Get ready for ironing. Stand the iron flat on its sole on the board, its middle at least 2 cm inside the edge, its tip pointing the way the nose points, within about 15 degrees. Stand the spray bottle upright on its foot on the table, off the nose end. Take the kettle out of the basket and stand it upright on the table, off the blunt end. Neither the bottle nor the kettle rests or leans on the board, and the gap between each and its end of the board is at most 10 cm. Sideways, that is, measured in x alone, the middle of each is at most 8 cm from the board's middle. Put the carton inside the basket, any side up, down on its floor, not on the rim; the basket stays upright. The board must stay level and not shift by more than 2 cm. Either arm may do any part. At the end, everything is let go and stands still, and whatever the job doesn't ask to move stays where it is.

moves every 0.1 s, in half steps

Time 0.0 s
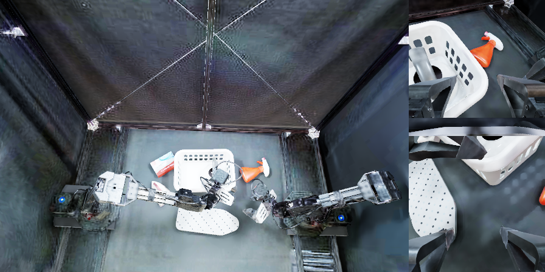C563 R560793315439576523440475424062 L542783337557562554421524556062

R504488507494504503500 L485476510493492504500
R507478516490510504500 L470450519486484509500
R510470530473528502500 L449416534469462523489
R512466537460544497500 L437388541455446534489
R513466544448562496500 L430430546452440543490
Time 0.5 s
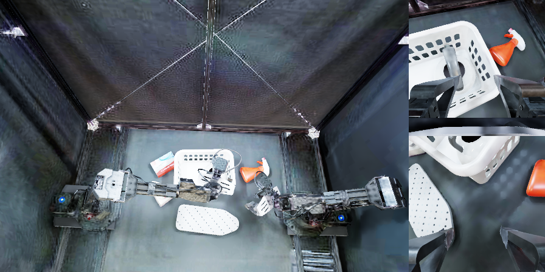C563 R563790319443580521430467436062 L534775341535577553409516538053

R513470544441570492500 L432488546454444547500
R513476547439574491500 L458544537468464536500
R513478549439574491500 L482562530482482519500
R512480551442574491500 L499532513493496501500
R509476554445574491500 L503498500
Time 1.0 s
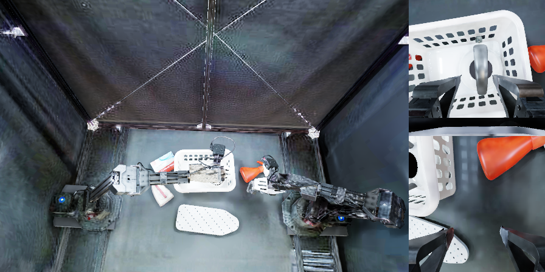C563 R569787330463593506408462508062 L524782350502592539401498511048

R507476555448576491500 L501484496
R505476558450576490500 L501480496
R502476561452576489500 L503480497
R503476562452576489500 L503480497
R502478561457572489500 L503482497
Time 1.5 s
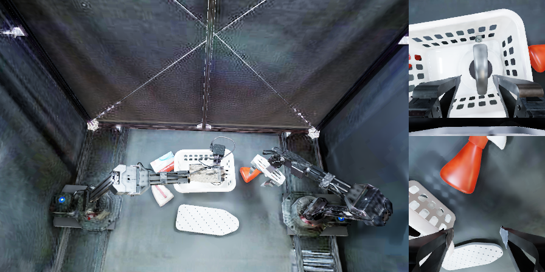C563 R572784342472595488429488570062 L524782350502592539401498511048

R502478558462566490500 L503482497
R500482551476546496500 L501484496
R500484548487532499500 L501484499
R500488528497516503500 L501488499
R501488510504506504500 L500494497
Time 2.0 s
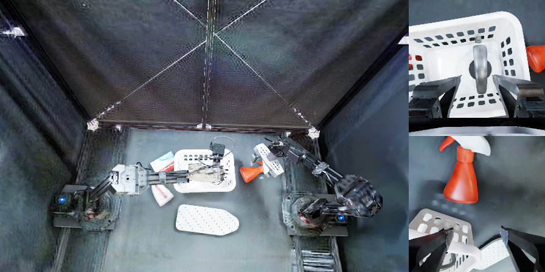C563 R573783349472594481452503588062 L524781350503592539401499511048

R501490504504502504500 L501496499
R500492503
R500494503
R500494503
R500494503
R500492503
R501494504
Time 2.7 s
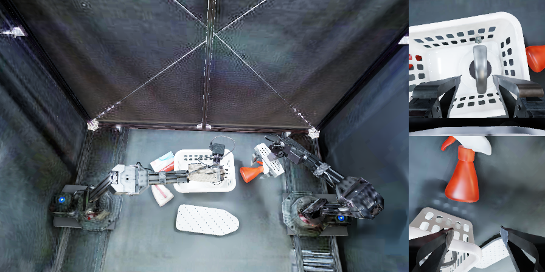C563 R573782350470594482452501588062 L524780350503592539401499511048

R500496503
hold
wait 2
L504522510501498499500
L510548521501496496500
L507560527
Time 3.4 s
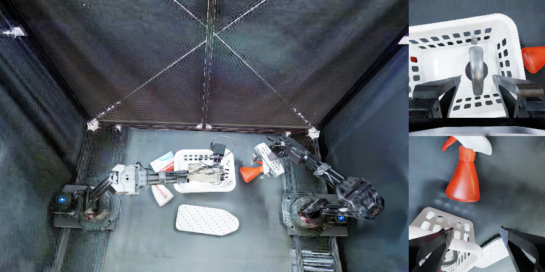C563 R573782350470594483452501588062 L526781350506592540401502512048

L499570530
L493558524500496506500
L490542516500496506500
L490534507499496507500
L492530506499496507500
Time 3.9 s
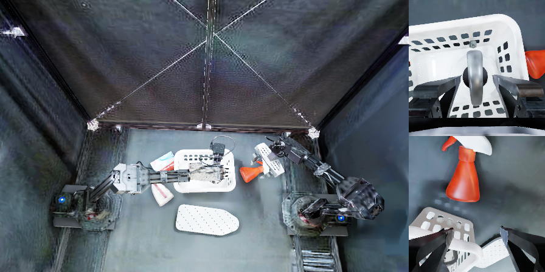C563 R573782350470594483452501588062 L527786353507591540401503511048

L489528506499496507500
L492526506
L493520507499498504460
L493514504500498503460
L496510501499498501466
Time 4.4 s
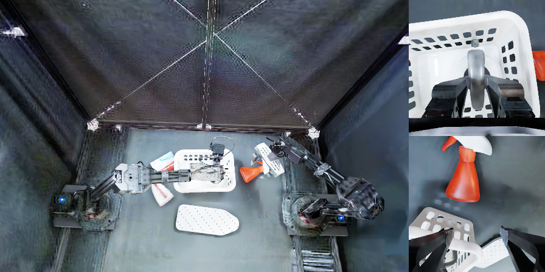C563 R573782350470594483452501588062 L526789354505592540400501510018

L497506500499500501483
L497504500500500500483
L499502501500500500483
L500470500
L500438500500498497490
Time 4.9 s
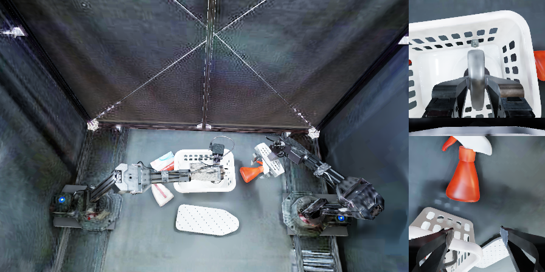C563 R573782350470594483452501588062 L525788354504592540400500509018

L504396501
L510364501500498492490
L510354499501500490490
L506362500501500490490
L504398499501502493490
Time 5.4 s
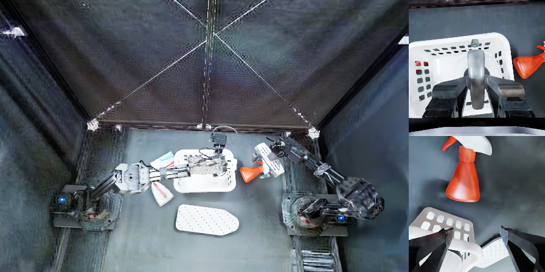C563 R573782350470594483452501588062 L526765354505592540400502508018

L503434500500502497490
L501476501500502500490
L499502501501502501490
hold
hold
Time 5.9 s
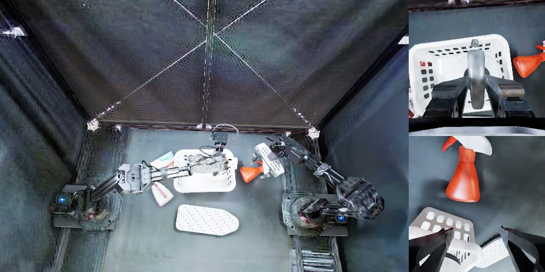C563 R573782350470594483452501588062 L526763354503592539400500509018

L500488500
L500486500
L501486499
L500484497
L500486497
L500488497
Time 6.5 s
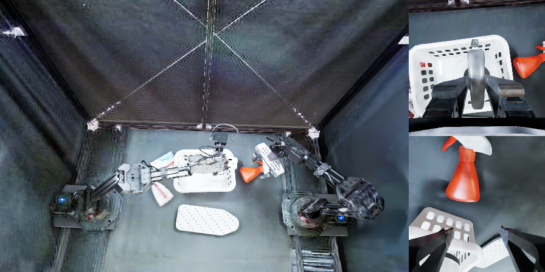C563 R573782350470594483452501588062 L526763354504592540400500509018

L500492497
L501496496
hold
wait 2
L477472486
L455444475
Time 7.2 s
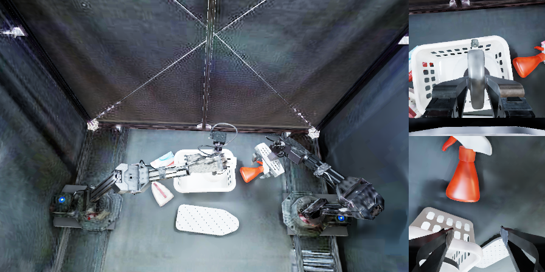C563 R573782350470594483452501588062 L523759353505592540400501509018

L405448446497492503490
L366468422493486507490
L359490406492482506490
L368504401492478506490
L378516402493478507490
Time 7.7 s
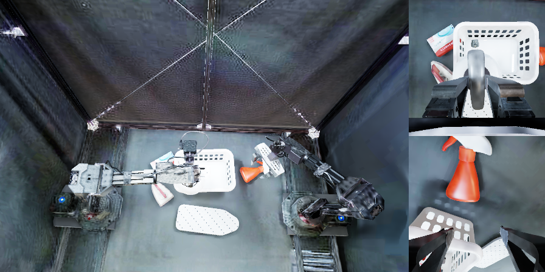C563 R573782350470594483452501588062 L496751336500593537400502495018

L382524403494478509490
L383532405499478510490
L385540406500478511490
L388558409503478511490
L389572410504478513490
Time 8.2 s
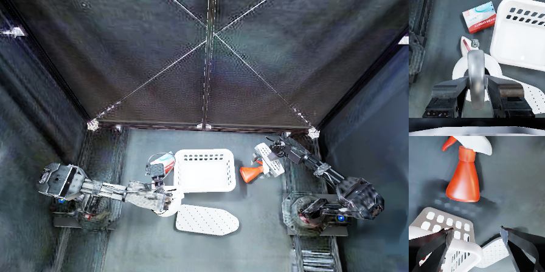C563 R573782350470594483452501588062 L471756315492593535403501475018

L398598416507480513490
L406618422509480514490
L432642438509484514490
L452658455510486513490
L480630472507492510490
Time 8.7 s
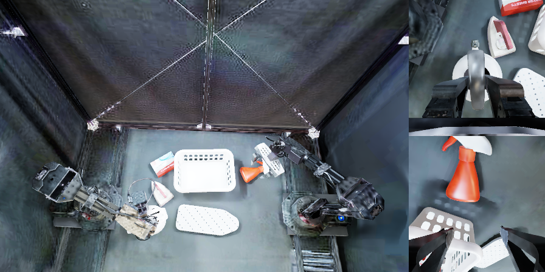C563 R573782350470594483452501588062 L457779300486592537407501462018

L496598482503498508490
L501564490501498507490
L499548496501498507490
L493540499503498508490
L492538500504498510490
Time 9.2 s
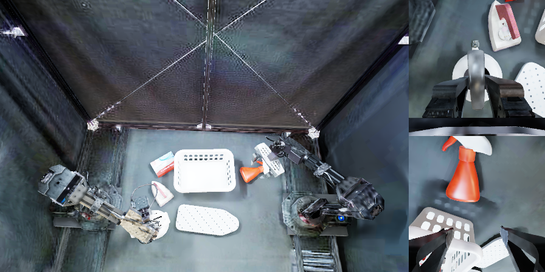C563 R573782350470594483452501588062 L459788298488593535408503462018

L490528501504498510490
L489518503504498510490
L489516503504498510531
L489518503504498510531
L489518503504498510525
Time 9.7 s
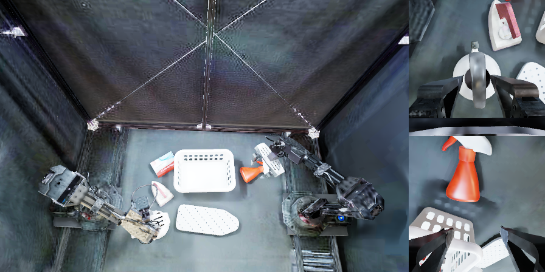C563 R573782350470594483452501588062 L459788297488593535408503462044

L489518503504498510507
L489518503504498510500
L489518503504498510500
L490516501503498508500
L493510501
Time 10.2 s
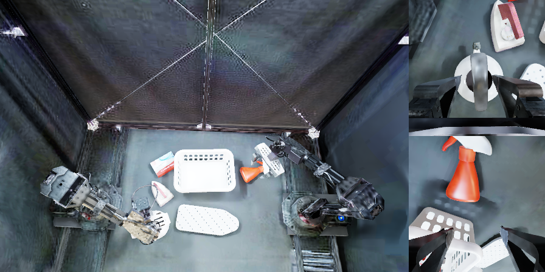C563 R573782350470594483452501588062 L458790298485592536408501461048

L496506501
L499504501
L497502500
hold
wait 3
L513454484500500497500
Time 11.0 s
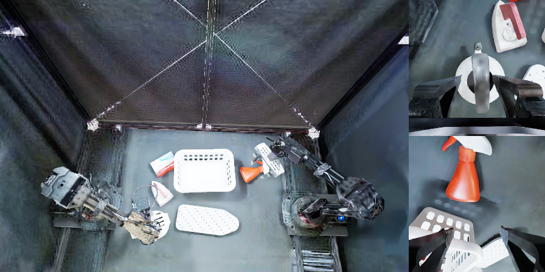C563 R573782350470594483452501588062 L457790298483591537408499461048

L524408467499498496500
L524410481493498493500
L514434508489498492500
L509468559477490486500
L508486600466480480500
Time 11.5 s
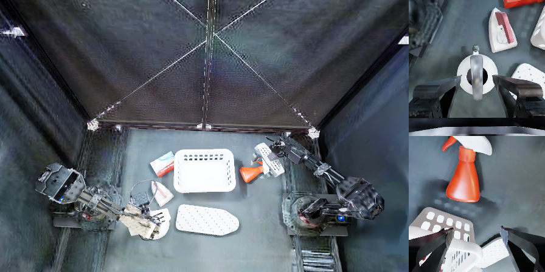C563 R573782350470594483452501588062 L459778298485594532409499459048

L512512630463472478500
L515532638464470476500
L515560627467468476500
L514578617472468475500
L509574576480478483500
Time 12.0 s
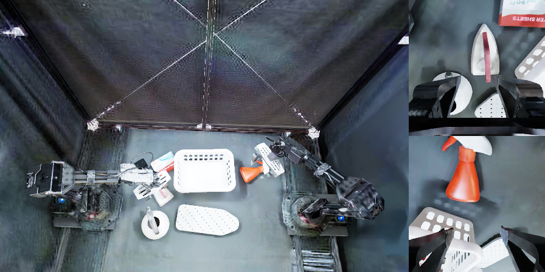C563 R573782350470594483452501588062 L461789328498600502421500438048

L506564542490486493500
L507524513
L511492506
L509484506
L511488506
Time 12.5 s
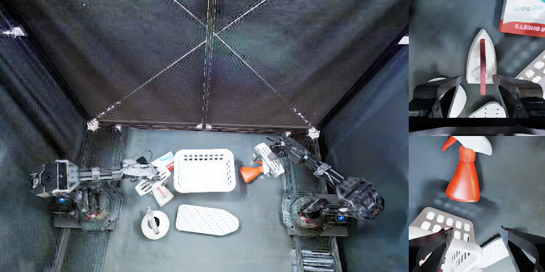C563 R573782350470594483452501588062 L461794330498600499424498435048

L513490507
L514490508501500493500
L514490508501500493500
L513490507
L510492504
L509492503
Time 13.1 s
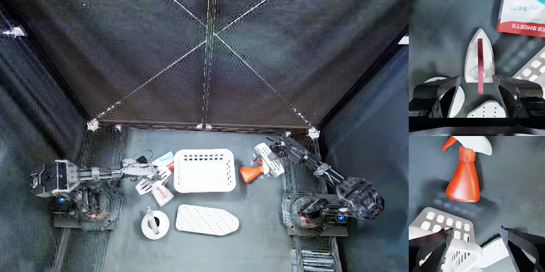C563 R573782350470594483452501588062 L462793331500600499424499435048

L506496503
hold
hold
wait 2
L499526501500502503500
L499552501
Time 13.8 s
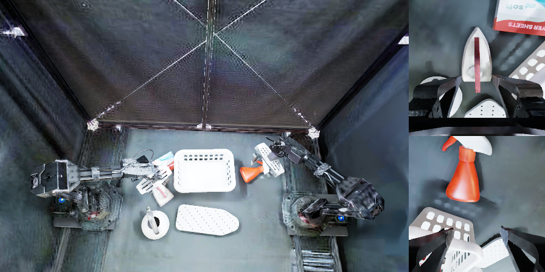C563 R573782350470594483452501588062 L463793332502600500424501435048

L494566500
L487568499500500506500
L486548497499500507500
L486528497499500507500
L484516496
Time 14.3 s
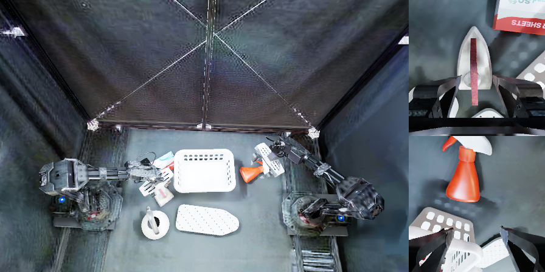C563 R573782350470594483452501588062 L465802332502600500423502436048

L484514496
L484514496
L486514497
L489510497500500503460
L493506499500500503460
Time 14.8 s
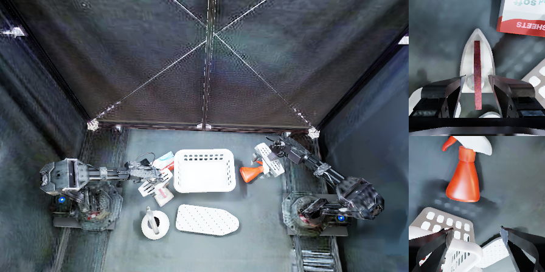C563 R573782350470594483452501588062 L463803332500600500423500436035

L497502500500500500466
L499502499500500500485
L499500499500500500492
L499500499500500500492
L499500499500500500492
L503460500
L506418500500500497492
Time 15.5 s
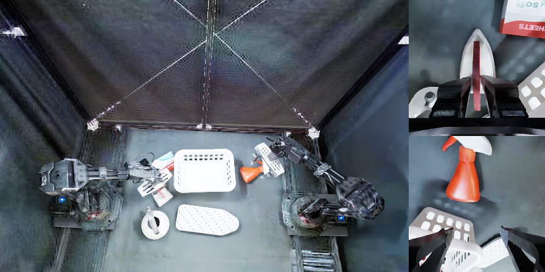C563 R573782350470594483452501588062 L462801332498600499423498436009

L511400500501500493492
L517398503503500491492
L511450503501500496492
L507496501500500500492
L508506500
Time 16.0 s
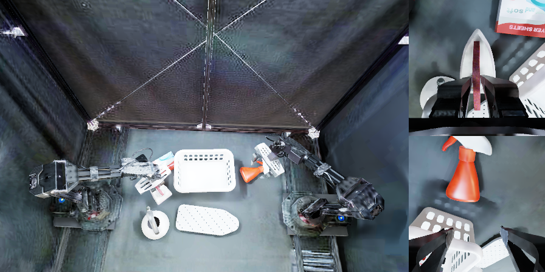C563 R573782350470594483452501588062 L462790332499600500423499436009

L507502501
L506498500
L506498500
L506498500
L506498500
L506498500
L504496501
L503496500
L503496500
L504498501
L504498501
L504496501
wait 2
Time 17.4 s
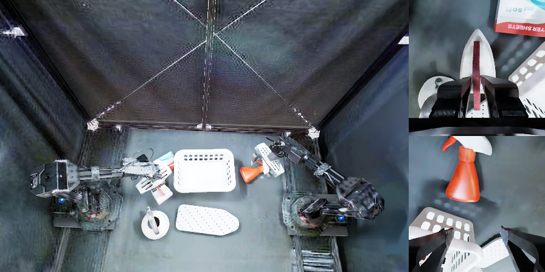C563 R573782350470594483452501588062 L463790332499600500423499436009

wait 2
L506444500501510496492
L510388499501520493492
L520368491501548496492
L528376486501572499492
L548406474501586499492
